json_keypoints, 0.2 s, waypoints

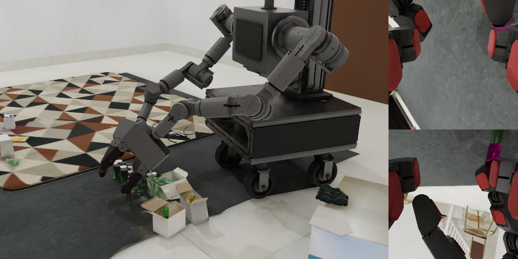R 683 -29 113, 53 65 -54, -84 49 -23, 106. L 689 3 127, 49 -46 -74, -48 57 -67, 106. Camera 941 1679 947, -32 -88 -34, -94 34 0
{"right": {"points": [619.2, -107.5, 178.0, 735.6, -59.8, 127.5, 629.5, 1.6, 98.3]}, "left": {"points": [630.2, 58.2, 215.7, 658.6, 38.1, 84.7, 718.9, -33.1, 169.4]}}

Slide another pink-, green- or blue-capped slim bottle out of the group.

{"right": {"points": [618.2, -107.6, 178.4, 734.4, -60.0, 127.5, 628.4, 1.7, 98.9]}, "left": {"points": [630.4, 58.4, 215.8, 658.0, 37.7, 84.8, 719.7, -32.3, 169.3]}}
